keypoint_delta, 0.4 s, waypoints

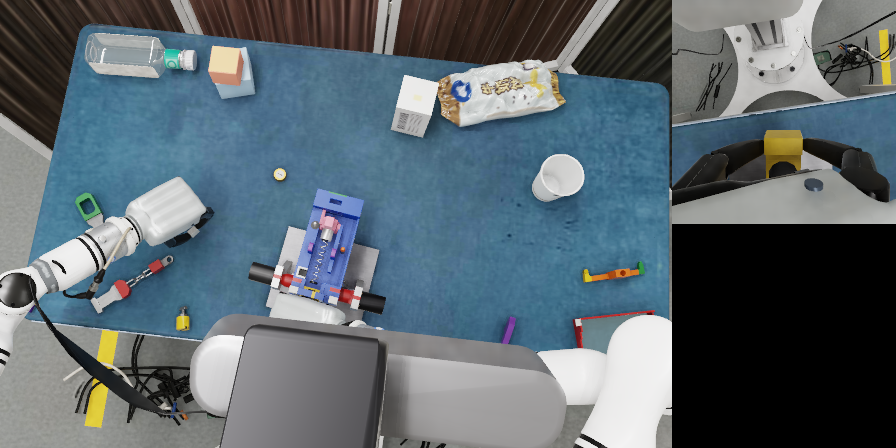R -62 963 21, -5 98 -21, -96 0 26, 29, tips -10 74 129, -8 126 135, -15 88 81, -33 87 76, -52 92 73. L -246 1041 214, 12 99 -12, 73 0 69, 15, tips -7 78 136, -5 118 142, 6 89 89, 23 90 84, 42 97 82. Camera 1105, 0 98 21, 100 0 0

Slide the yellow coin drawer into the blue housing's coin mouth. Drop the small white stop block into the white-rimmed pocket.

R503500510493501504508501500t500500500r500500500 L501500499488500492509500512t500500500i500500500
